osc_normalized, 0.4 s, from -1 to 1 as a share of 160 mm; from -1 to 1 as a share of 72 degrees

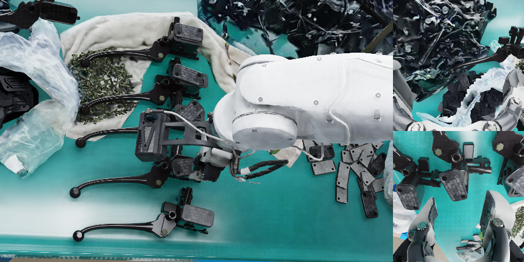R 351 -141 101, -1 -1 -100, 97 -23 0, 60. L 556 240 226, 79 -14 -59, -17 -99 0, 120. Camera 152 186 858, 28 -39 -88, -13 -92 36

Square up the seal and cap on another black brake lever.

[0.004, 0.015, -0.208, 0.003, -0.002, 0.013, -0.12, 0.000, 0.000, 0.000, 0.000, 0.000, 0.000, -1.00]
